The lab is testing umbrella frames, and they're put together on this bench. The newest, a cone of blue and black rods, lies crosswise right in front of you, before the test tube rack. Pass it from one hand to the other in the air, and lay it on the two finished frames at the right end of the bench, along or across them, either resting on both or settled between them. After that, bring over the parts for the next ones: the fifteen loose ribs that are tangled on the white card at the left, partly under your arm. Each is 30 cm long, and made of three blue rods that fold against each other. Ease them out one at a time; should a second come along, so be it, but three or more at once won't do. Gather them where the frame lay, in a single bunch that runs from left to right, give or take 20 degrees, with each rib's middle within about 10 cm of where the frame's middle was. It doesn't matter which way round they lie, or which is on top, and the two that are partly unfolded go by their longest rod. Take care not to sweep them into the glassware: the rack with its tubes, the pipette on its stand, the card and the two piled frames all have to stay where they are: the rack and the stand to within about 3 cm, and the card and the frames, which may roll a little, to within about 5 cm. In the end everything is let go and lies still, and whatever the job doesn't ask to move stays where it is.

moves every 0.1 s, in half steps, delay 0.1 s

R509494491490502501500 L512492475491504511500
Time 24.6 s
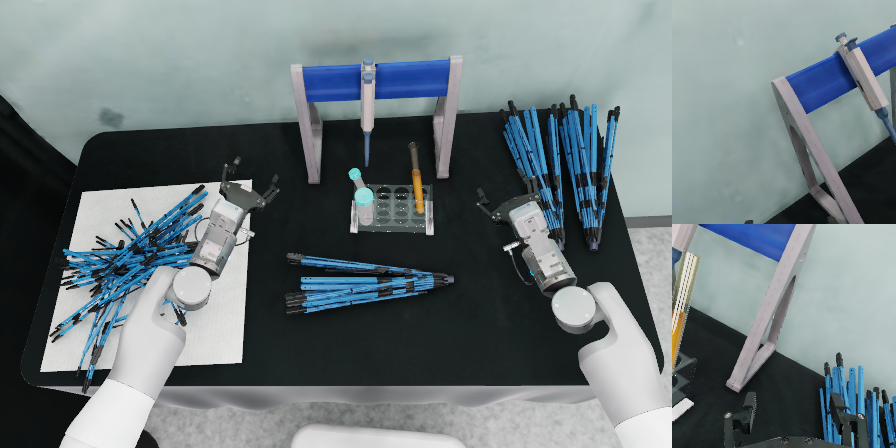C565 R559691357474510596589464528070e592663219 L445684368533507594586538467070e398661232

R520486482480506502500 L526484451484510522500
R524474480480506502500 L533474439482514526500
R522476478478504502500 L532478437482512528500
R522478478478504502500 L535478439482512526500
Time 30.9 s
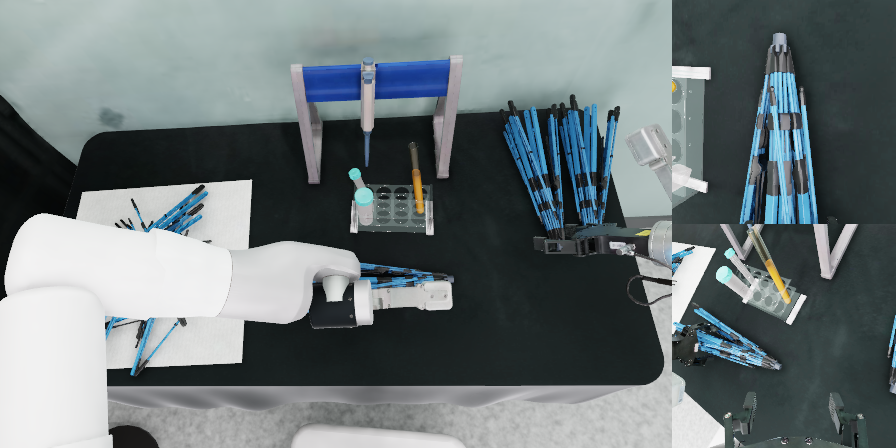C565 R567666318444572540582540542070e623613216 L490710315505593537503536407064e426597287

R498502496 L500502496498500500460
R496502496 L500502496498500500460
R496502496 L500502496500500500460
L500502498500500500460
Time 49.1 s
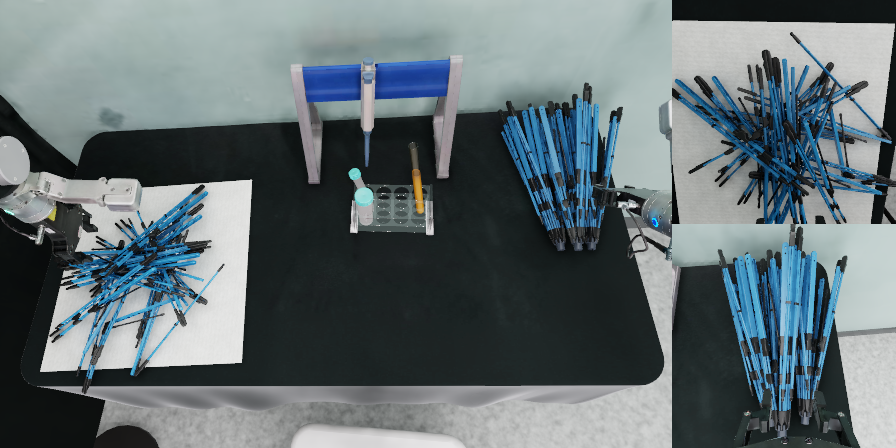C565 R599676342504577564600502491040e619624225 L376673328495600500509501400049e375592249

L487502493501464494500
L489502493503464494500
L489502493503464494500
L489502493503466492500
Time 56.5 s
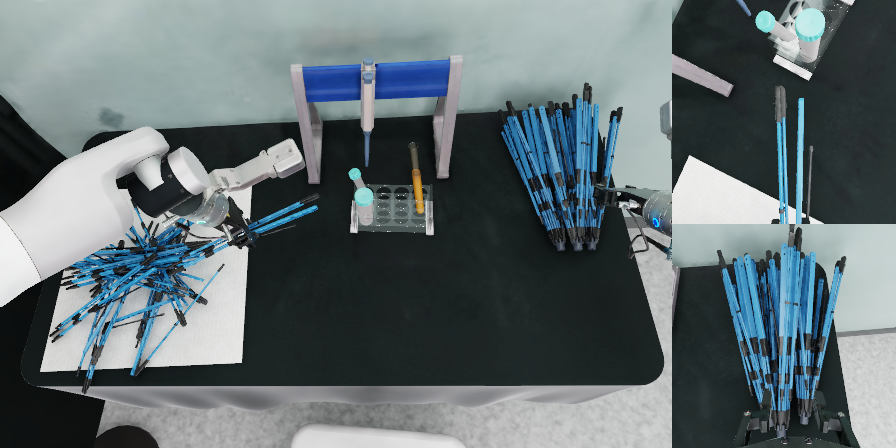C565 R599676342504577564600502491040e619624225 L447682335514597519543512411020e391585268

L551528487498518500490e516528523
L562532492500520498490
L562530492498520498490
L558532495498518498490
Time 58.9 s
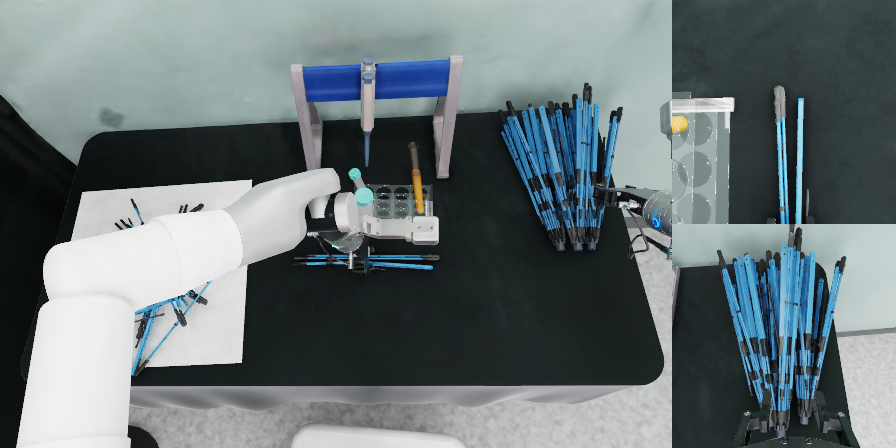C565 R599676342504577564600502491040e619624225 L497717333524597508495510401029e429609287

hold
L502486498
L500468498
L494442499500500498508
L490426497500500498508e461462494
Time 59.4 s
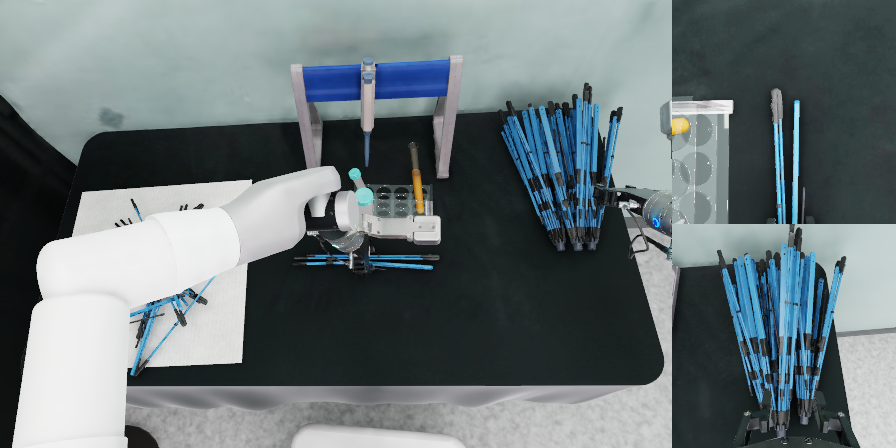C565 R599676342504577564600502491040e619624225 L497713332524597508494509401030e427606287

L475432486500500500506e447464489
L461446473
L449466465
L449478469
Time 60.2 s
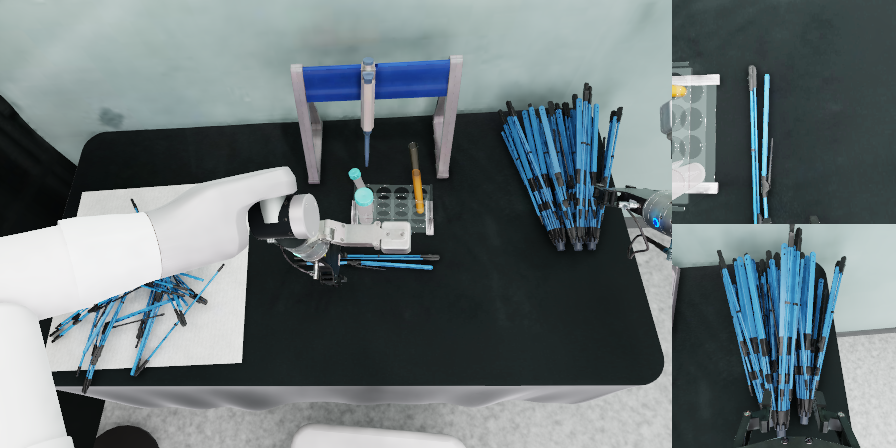C565 R599676342504577564600502491040e619624225 L483699322524597507494509401037e408596281

L477492486
L481494490
L483494493
L485496493
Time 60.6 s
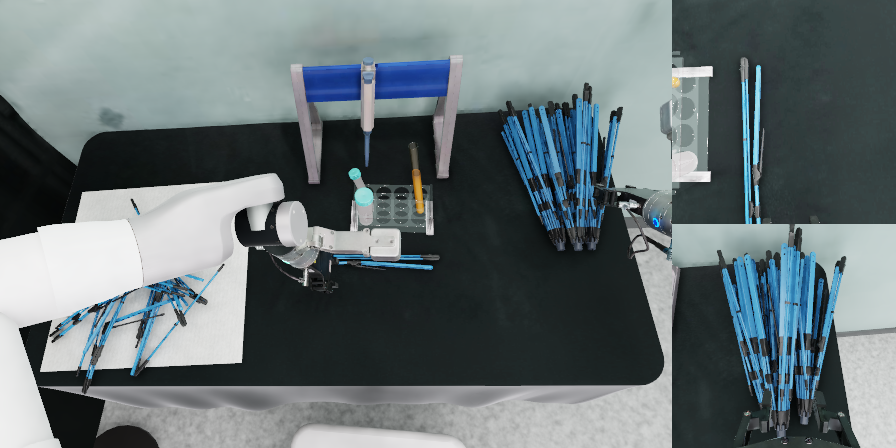C565 R599676342504577564600502491040e619624225 L480698319524597507494509401037e405595280

L487496493
L487496493
L485494493
L490496497
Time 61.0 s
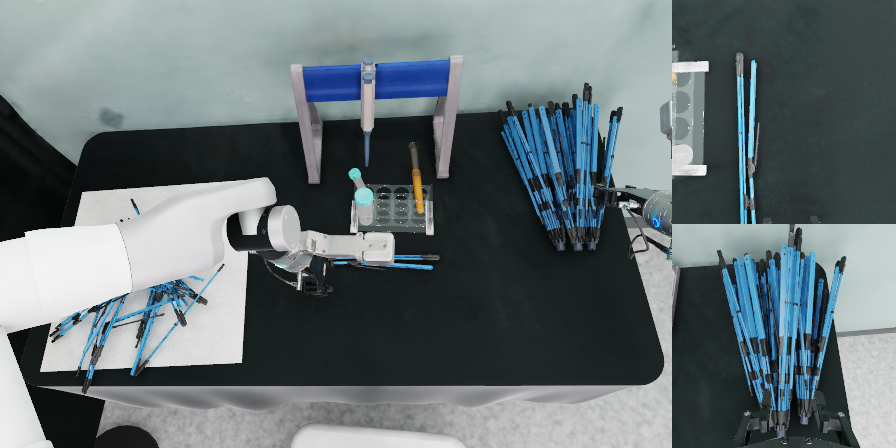C565 R599676342504577564600502491040e619624225 L477698317524597507494509401037e402595278

L496498500
hold
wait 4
L487496509e494496497
L453488530504498504500e483488488
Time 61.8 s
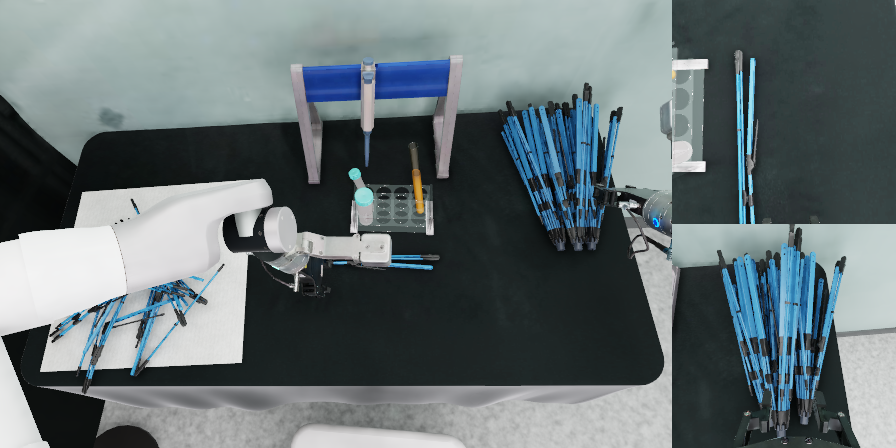C565 R599676342504577564600502491040e619624225 L476697317524597507494509401037e401594277

L403474559507496511500e470476477
L356460575508494517500e459468464
L316446579506490520500e449464452
L285436564504486524500e443464443
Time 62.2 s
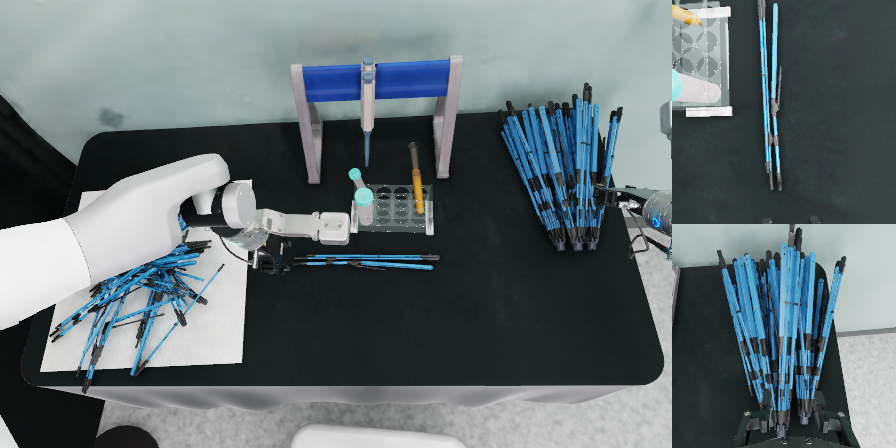C565 R599676342504577564600502491040e619624225 L449690330512599511495512401037e393589270

L263430542501484528500e442468435
L256428512494482527500e446476433
L266432483490480525500e450484432
L287440459488478523500e456494436
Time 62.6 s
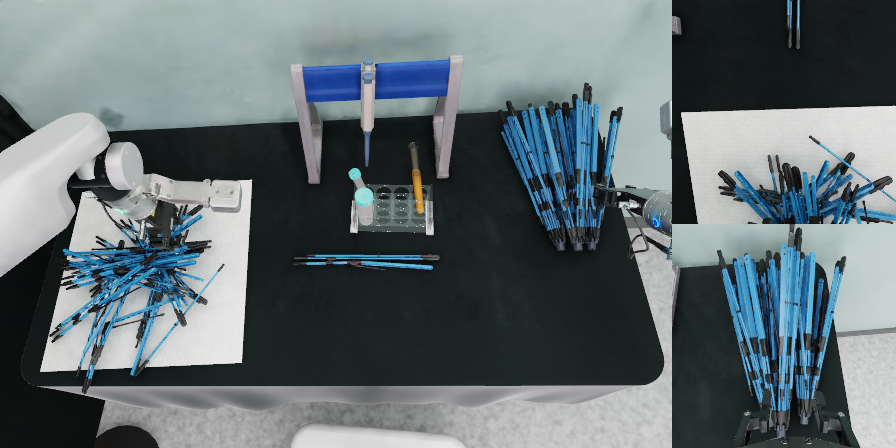C565 R599676342504577564600502491040e619624225 L405678333493599508502508400037e384584260

L327452448488480519500e465500445
L373466451489484513500e474502460
L427480467493490507500e486502475
L471492487e495502490
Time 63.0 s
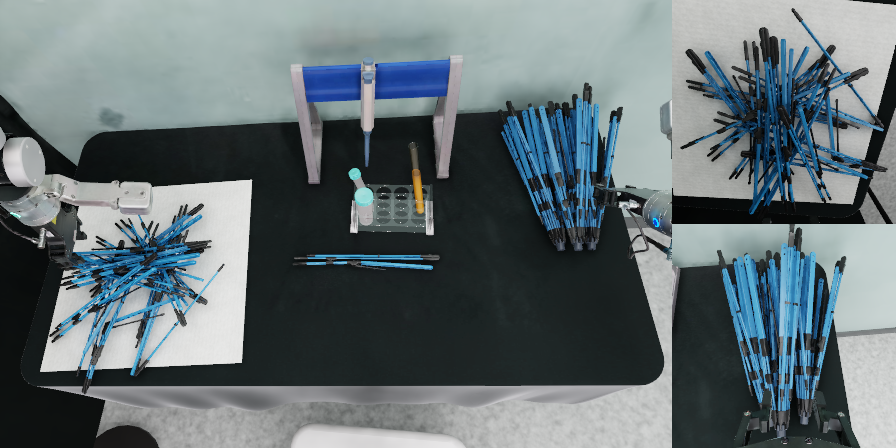C565 R599676342504577564600502491040e619624225 L373670324480598498513500401037e377583250

L494498499
hold
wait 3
L489522485507494491500
L475542472516488482500
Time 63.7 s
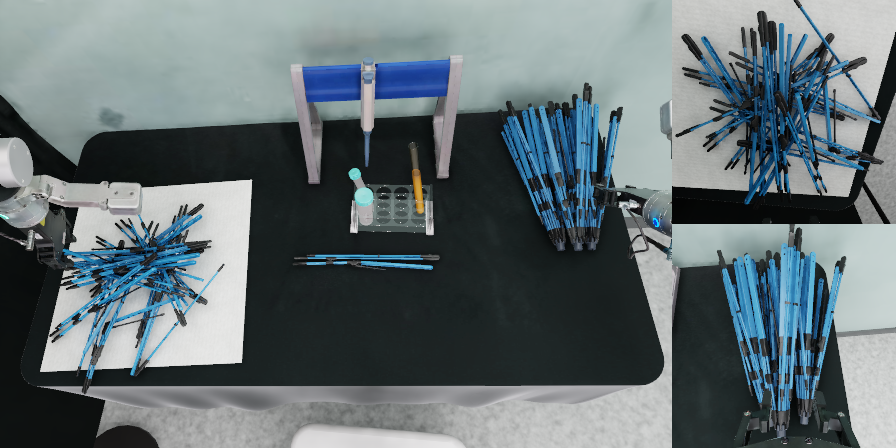C565 R599676342504577564600502491040e619624225 L371670323481598498515501401037e375585247

L468552461520482478500
L472550462520484476500e460580411
L473550464520484476500e470582414
L472552462520484476500
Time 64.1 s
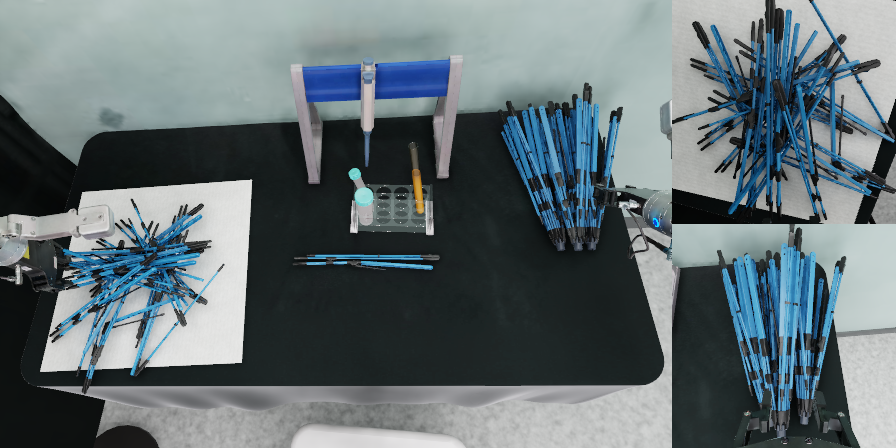C565 R599676342504577564600502491040e619624225 L365679316495599511526512404037e368597232

L470552461518484478500
L470552463518484478500
L470550463520484478500
L468552461518482478500
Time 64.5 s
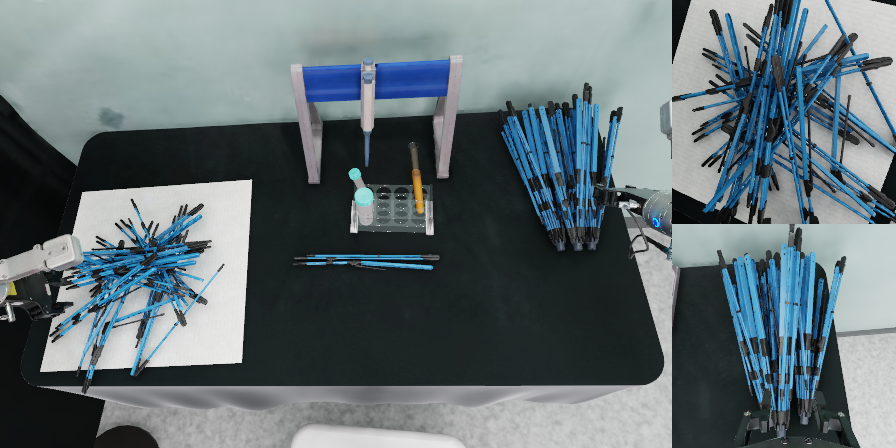C565 R599676342504577564600502491040e619624225 L359689310508596525538520410037e366608217

L473552466516484480500e502506460
L476554474516486482500e500488478
L480562478507490489500
L487564487503492492500
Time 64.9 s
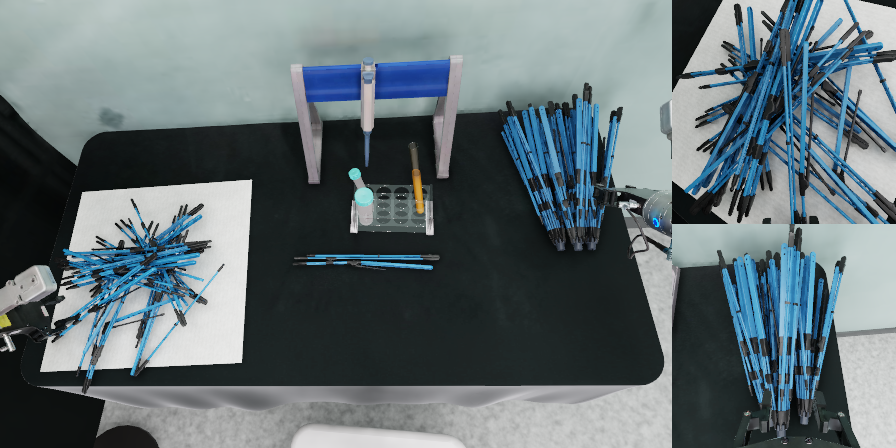C565 R599676342504577564600502491040e619624225 L354700305518590540550526418037e366611210

L500552504
L503542510
L505530512e499468552
L502528502
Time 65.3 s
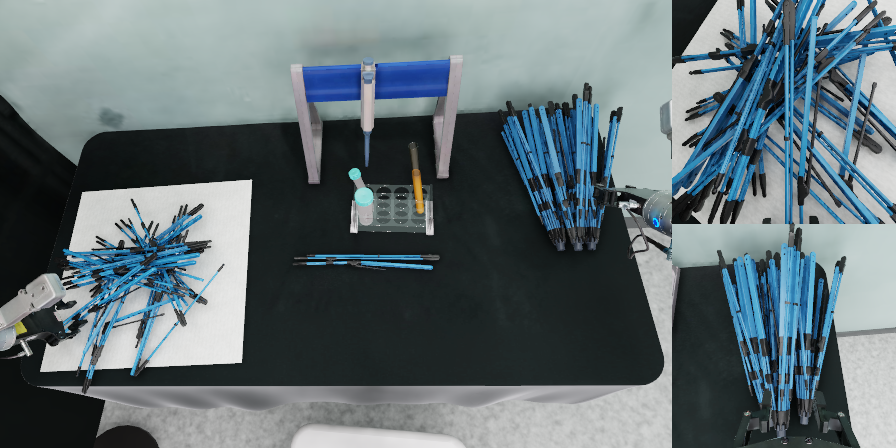C565 R599676342504577564600502491040e619624225 L354709307520588543554526420037e366608216

L502518496496502502463
L500506496498502502463
L500502500500500500476
L502502500500500500481
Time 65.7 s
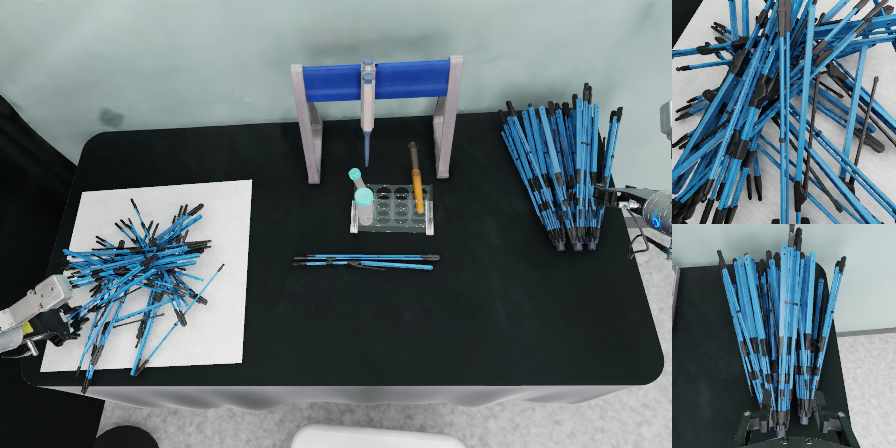C565 R599676342504577564600502491040e619624225 L355711307520589541553526419020e366605221

L500502500500500500481
L500502498500500500481
L500494496
L497488492
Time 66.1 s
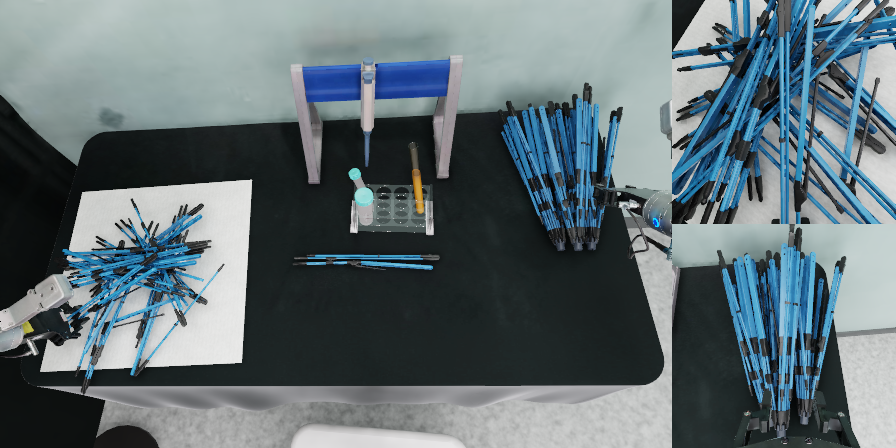C565 R599676342504577564600502491040e619624225 L355711306520589541552526419020e366606220

L496470496
L498458498
L505446506499498508490e501498464
L513442507493498517490e501494470
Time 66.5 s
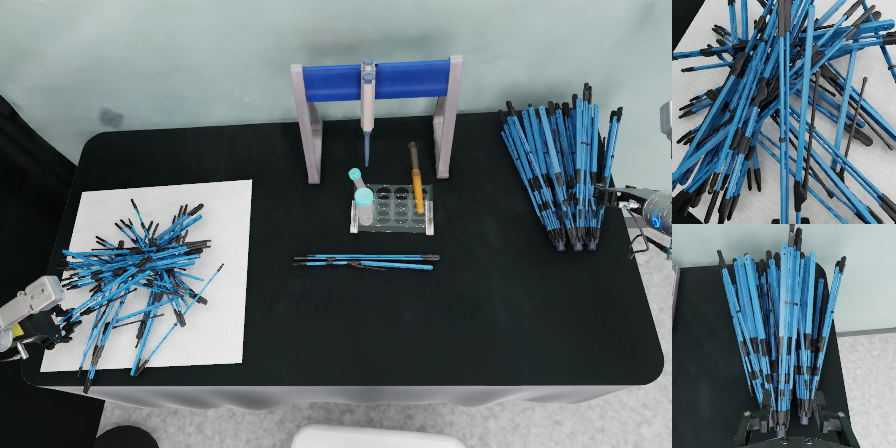C565 R599676342504577564600502491040e619624225 L353704305517590539552526419020e366607213

L535444505490502519490
L547444506492500519490
L565442512494502519490
L579442513492502521490
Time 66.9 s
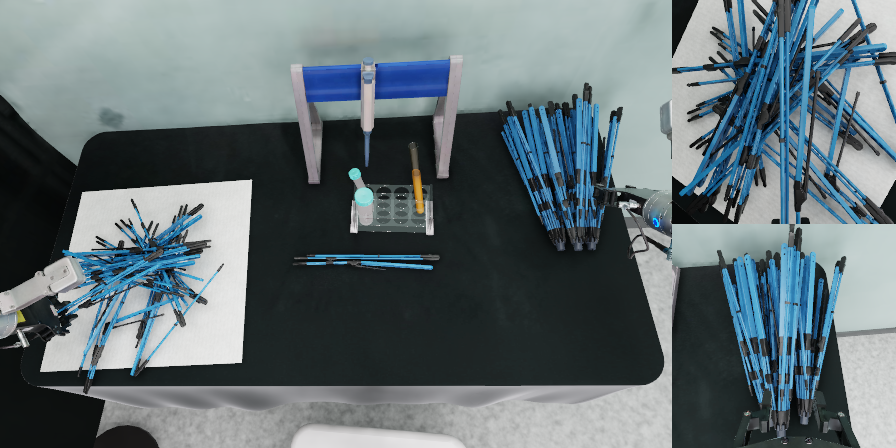C565 R599676342504577564600502491040e619624225 L360695305504595532549526417020e366607209

L553462511497502510490
L525484510
hold
hold
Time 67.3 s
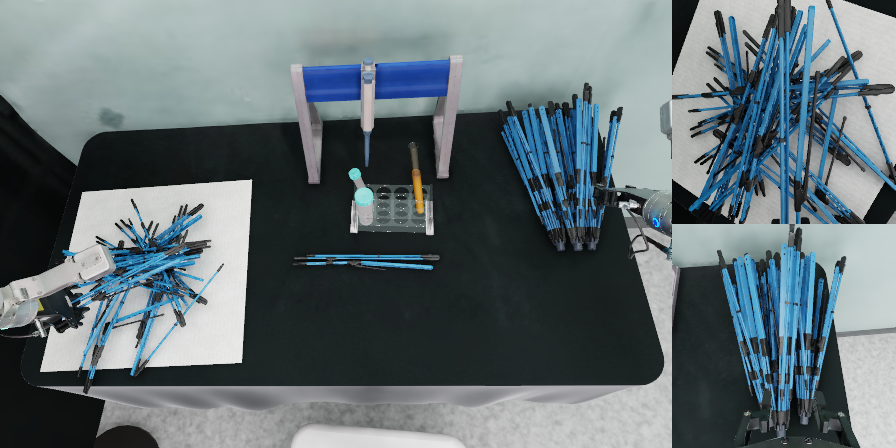C565 R599676342504577564600502491040e619624225 L368689306498596529547527416020e366606210

hold
L531502507498506500490
L559506513496512500490
L572508516494514503490
L570510514494512503490
L572512514494514501490
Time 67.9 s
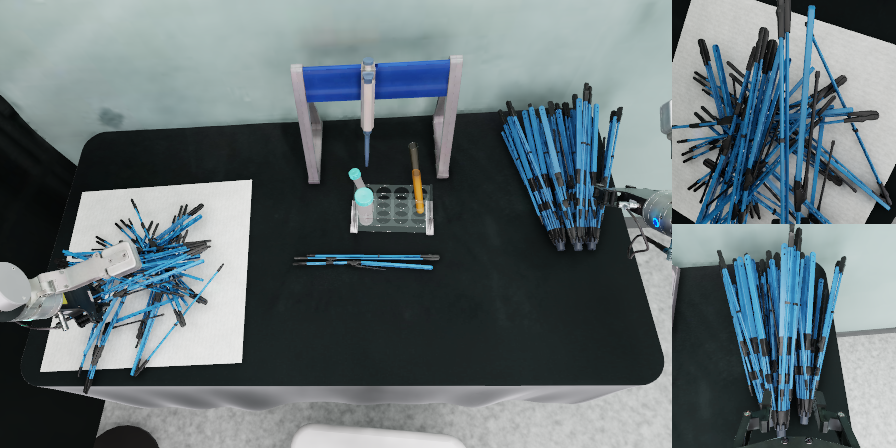C565 R599676342504577564600502491040e619624225 L379690308499596527541525412020e365605216

L567512512494514501490
L567510512494514503490
L571510512494514503490
L569510512494514501490
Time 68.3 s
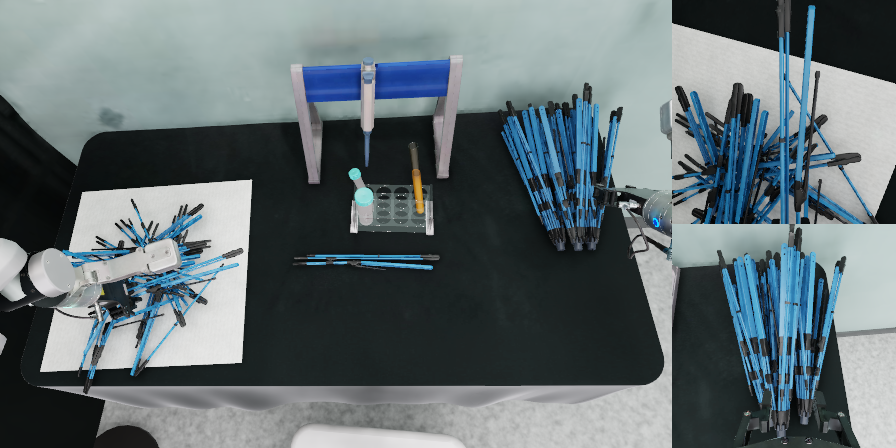C565 R599676342504577564600502491040e619624225 L393692311500597523532522408020e366603225

L569512512494514503490
L570512514496512502490
L569510512494514503490
L567510512494514503490
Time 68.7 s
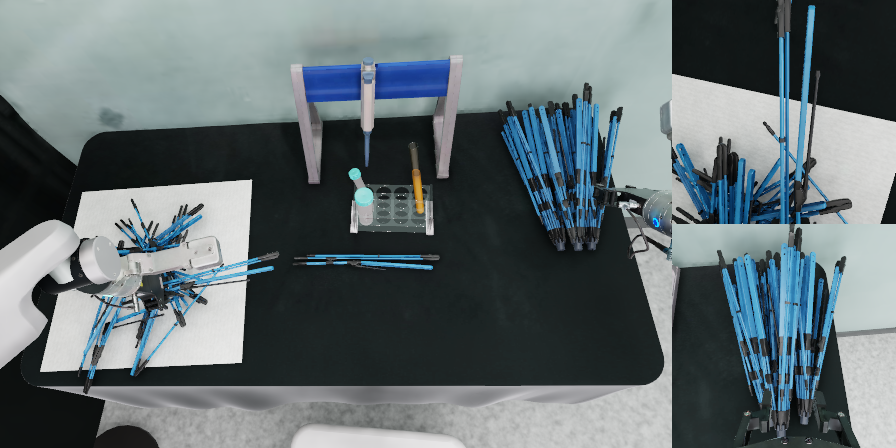C565 R599676342504577564600502491040e619624225 L407694314501598520524519405020e369602237

L570510514494514503490
L568510514496512502490
L568510514496512502490
L570512514494514503490
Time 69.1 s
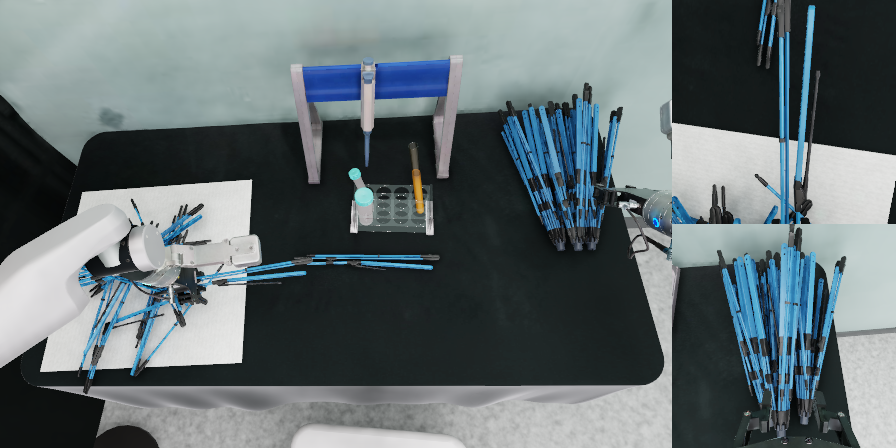C565 R599676342504577564600502491040e619624225 L421696316502599516515516402020e374601249

L568510514496514502490
L568510514496512502490
L570510514496510504490
L568510514496510504490
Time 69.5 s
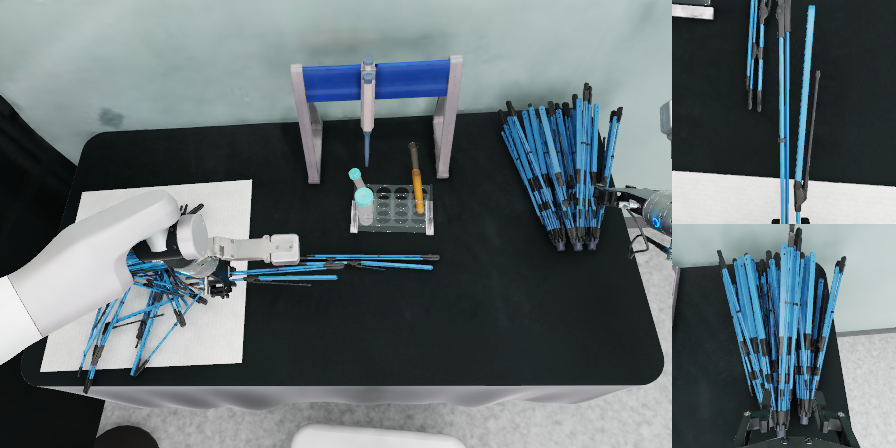C565 R599676342504577564600502491040e619624225 L435697319501599513506513401020e381601261

L570510514496510502490
L570512516496508500490
L568510514498508500490
L567512512
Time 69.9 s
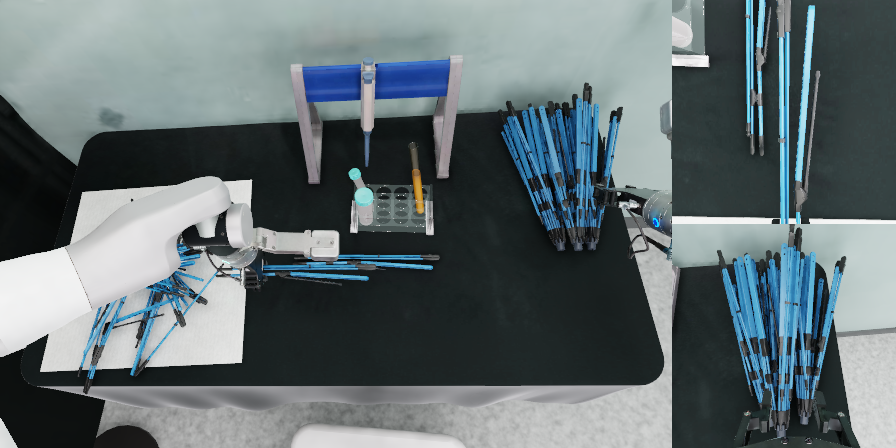C565 R599676342504577564600502491040e619624225 L449699322501599510500510401020e391602271

L572512514498502502490e560504543
L570512514498504500490e562502539
L566514516
L566518516
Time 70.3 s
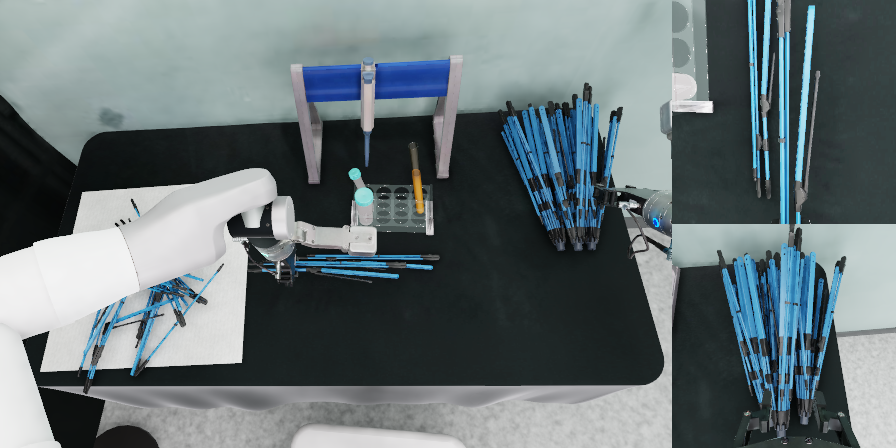C565 R599676342504577564600502491040e619624225 L463701325501600509498509400020e402603279

L563518510
L557530511
L555542511
L547540504
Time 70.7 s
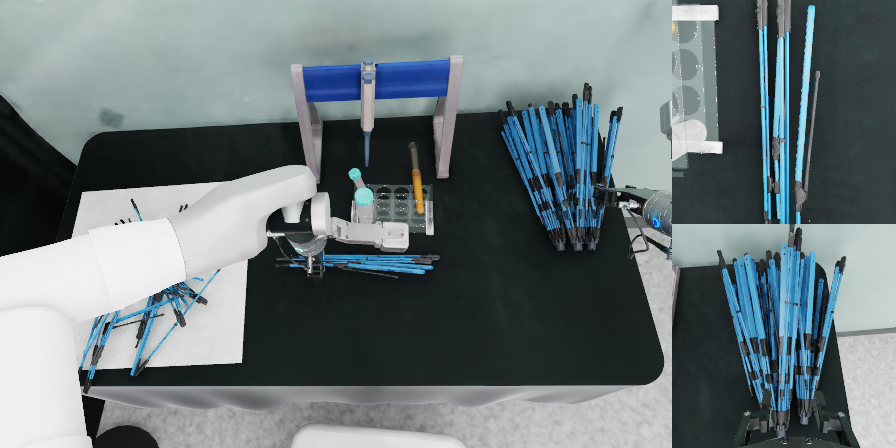C565 R599676342504577564600502491040e619624225 L475706328501600510497510401020e413607283

L524534500
L506534501
L500528500e514506503
L500522498e512500503
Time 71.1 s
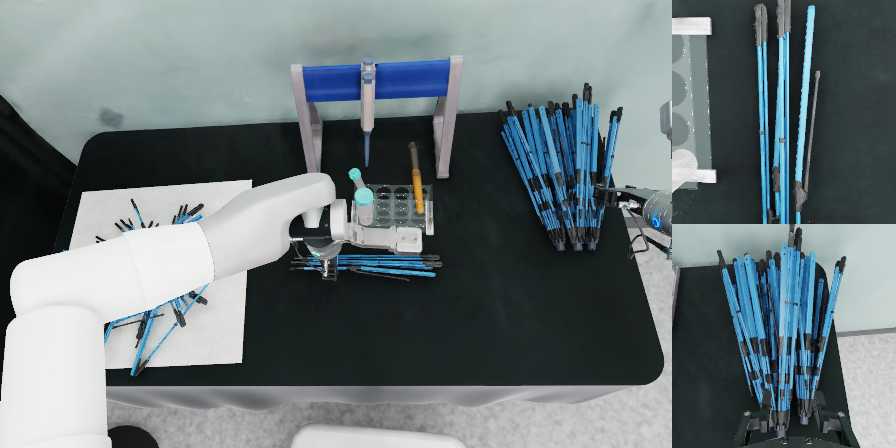C565 R599676342504577564600502491040e619624225 L479713328501600509497509400020e418612285

L498510502500500502514
L500502502500500502510
L502500500500500500507
hold
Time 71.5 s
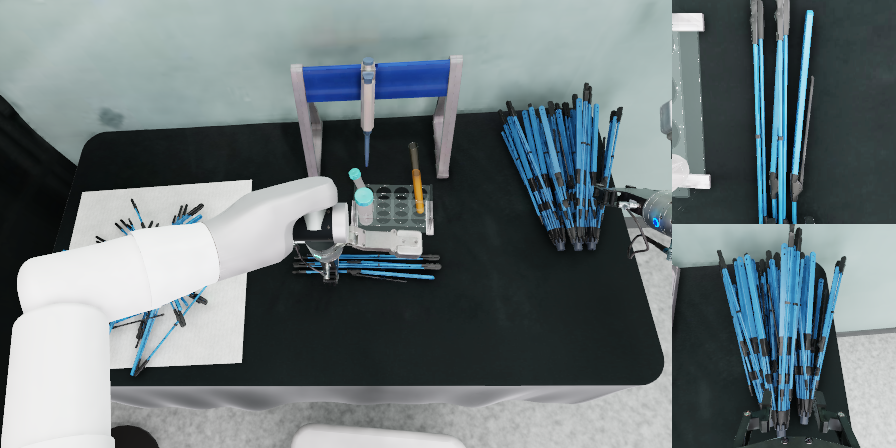C565 R599676342504577564600502491040e619624225 L479715328500600509497509400028e420612285

hold
hold
L500484500
L500468500
L500432504502500500509
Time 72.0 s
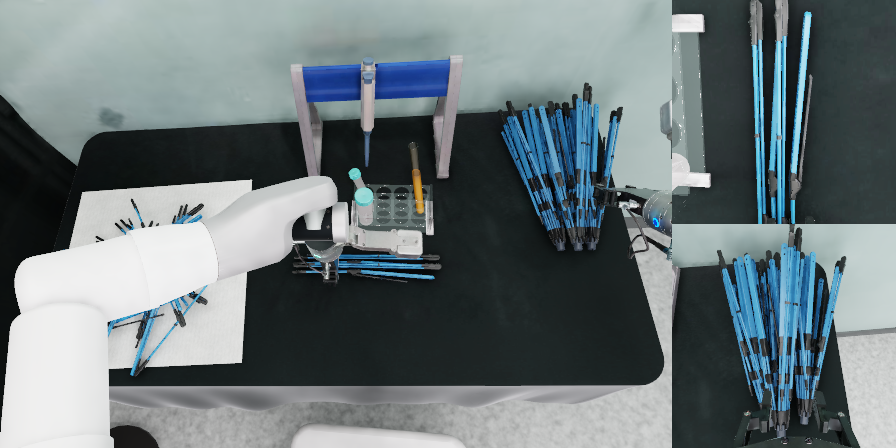C565 R599676342504577564600502491040e619624225 L479713328500600509497509400028e419610285

L500406504502500500509
L501436506502500500507
L501478506
hold
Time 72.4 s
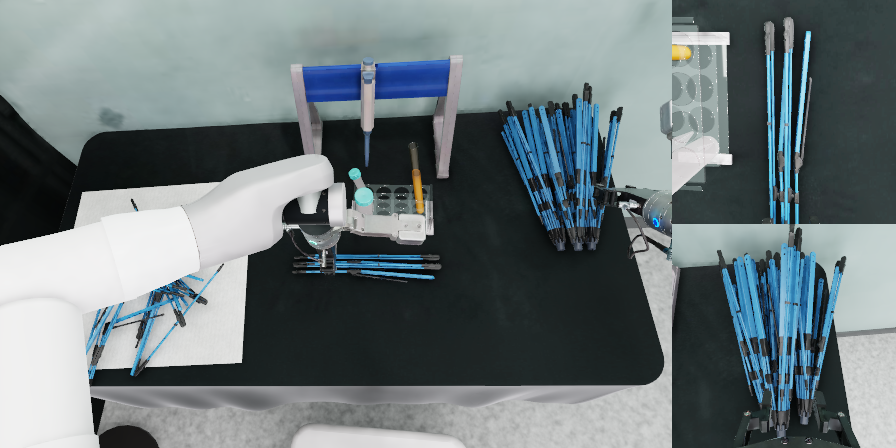C565 R599676342504577564600502491040e619624225 L479700328500600510497510401037e417603285

hold
hold
L491498507e496496498
L464490525502498500500e483486493
L425476553e463474487
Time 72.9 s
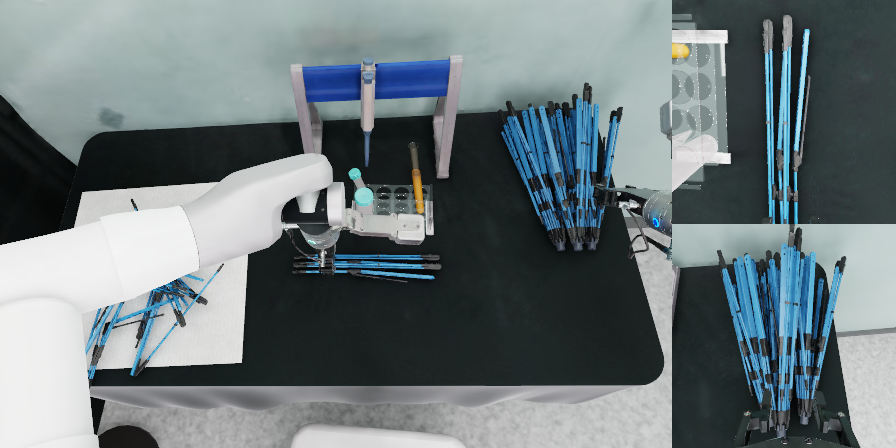C565 R599676342504577564600502491040e619624225 L477700330500600510497510401038e414601284

L382462571506496499500e446462477
L349448580508494501500e433454468
L316436573504492504500e426452457
L293426559502492502500e421452447
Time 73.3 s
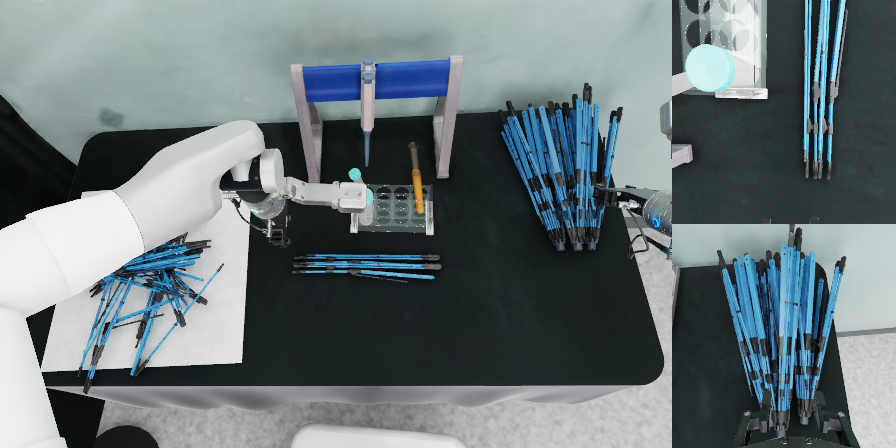C565 R599676342504577564600502491040e619624225 L449691343500599512499512401038e403594278

L276422537502492502500e418456435
L268424505500494502500e419462425
L275434474496494500500e425474423
L286446447492494501500e433484422
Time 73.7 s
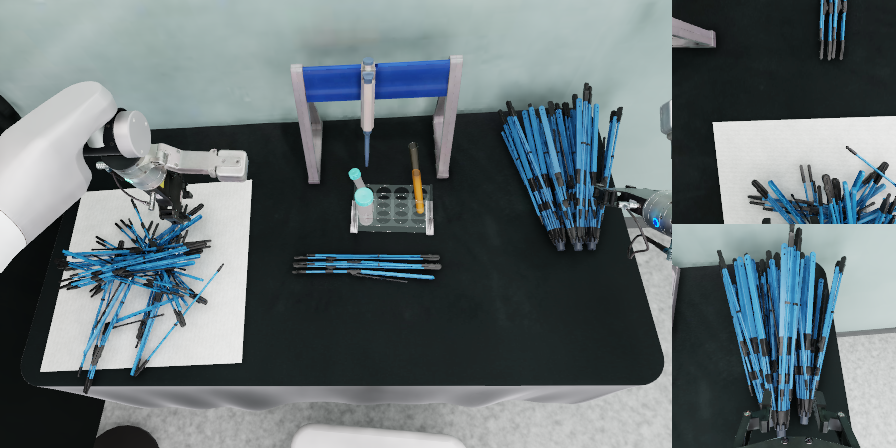C565 R599676342504577564600502491040e619624225 L409678346499599510500510401038e389587267

L311458429490496501500e441494425
L340472422490496499500e452502432
L377484425492496497500e463506443
L410492438494498499500e472506456
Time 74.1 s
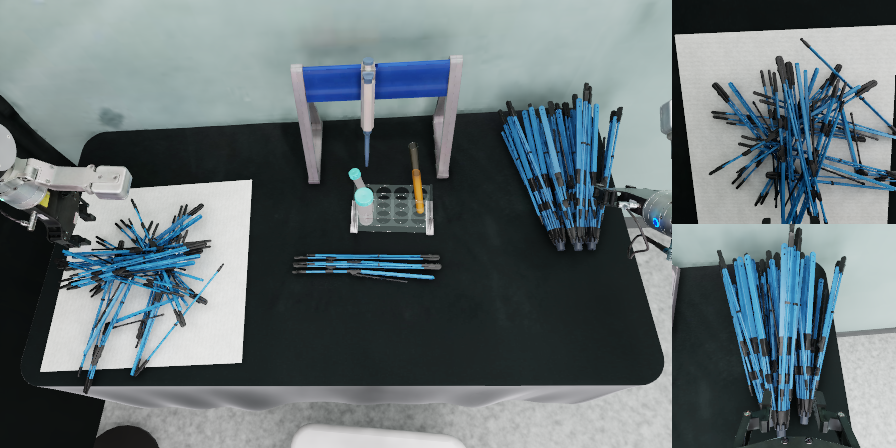C565 R599676342504577564600502491040e619624225 L373670331499600503501503400038e378586253

L448496463496500498500e484506473
L481498486e493504491
L496500496
hold
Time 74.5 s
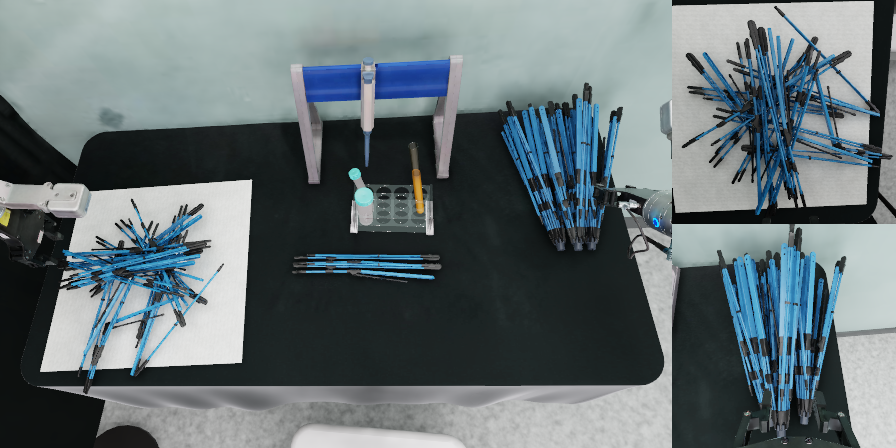C565 R599676342504577564600502491040e619624225 L364670324500600500502500400038e375587247

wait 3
L508518495512494501500
L515536491524488502500
L523544484528486497500
L527542485528488497500e466570415
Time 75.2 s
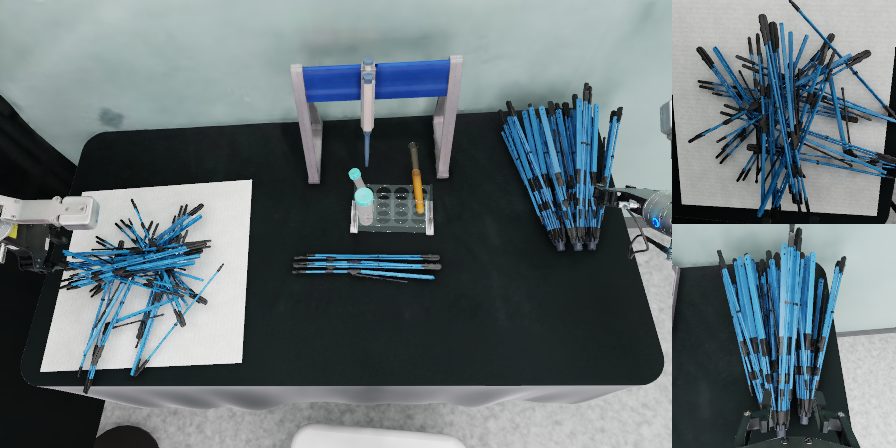C565 R599676342504577564600502491040e619624225 L365674324498599511508512401038e371591239

L527542485528488497500e475574420
L527544484528488495500
L521548484524488498500
L517548488520490498500
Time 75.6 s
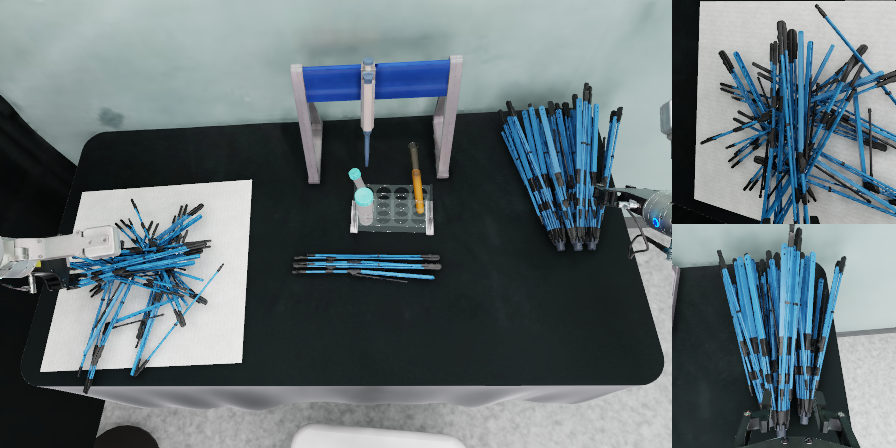C565 R599676342504577564600502491040e619624225 L369682322496595532517532407038e366603224

L512552495512494499500
L506556501506494499500
L503550508
L497544510
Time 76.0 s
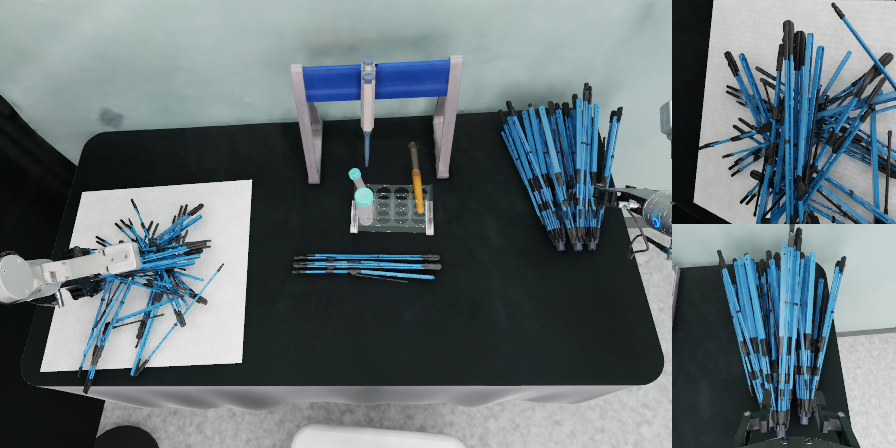C565 R599676342504577564600502491040e619624225 L371692323496591541522541412038e366605221

L495534511
L494528505
L498516500498502502462
L498508498498502502462
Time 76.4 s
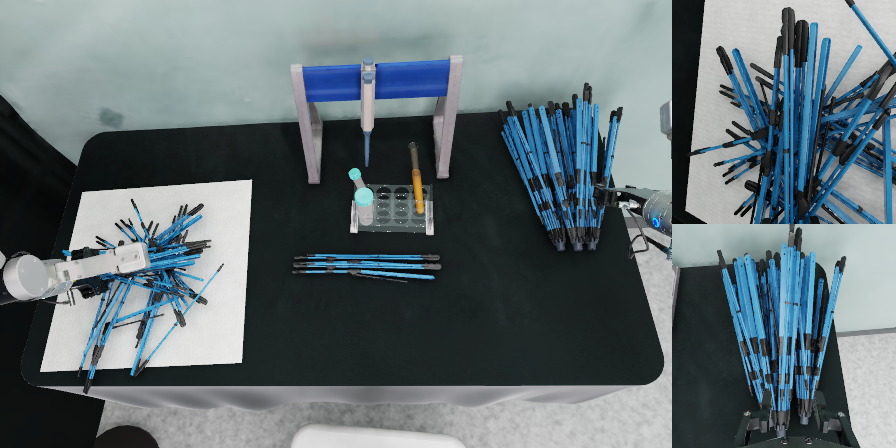C565 R599676342504577564600502491040e619624225 L371698325495591541522541411031e366602227

L500504500500500500475
L500502500500500500480e500508496
L498502498500500500480e500508496
L497506494498500500480
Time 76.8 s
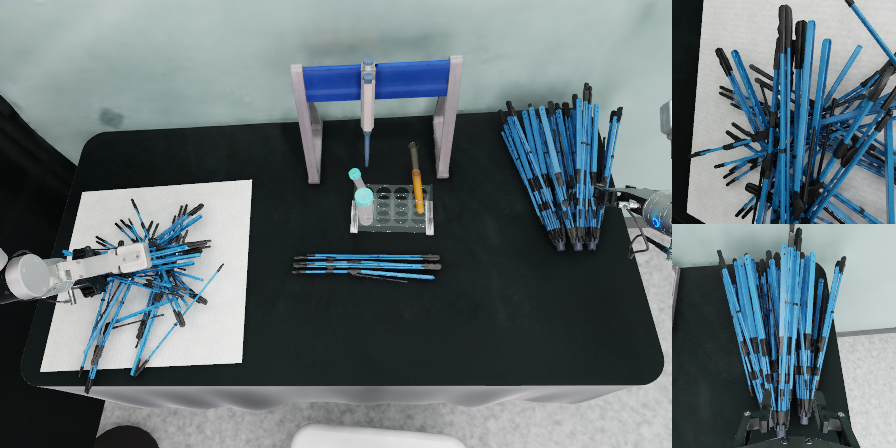C565 R599676342504577564600502491040e619624225 L371698325495591541521541411021e366602228

L497498494
L499488494
L501470494
L501456494
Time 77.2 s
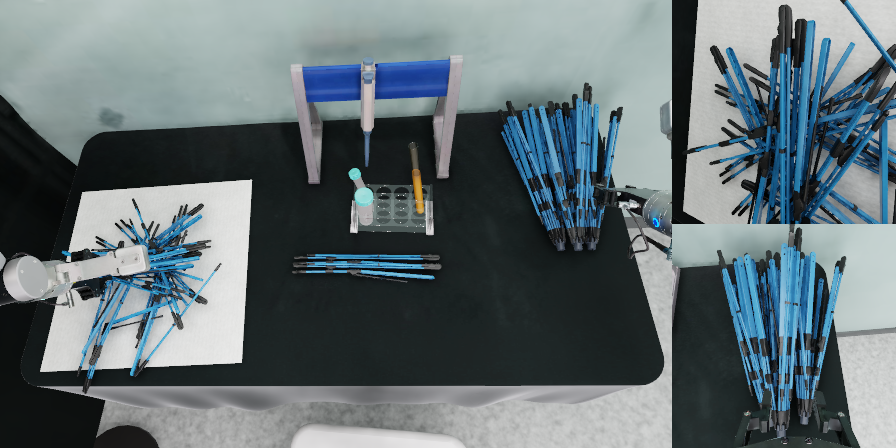C565 R599676342504577564600502491040e619624225 L371697324495592539521540411021e366603226

L512444499502498502490
L520438502502498504490
L551432503502500504490
L570432500501500506490
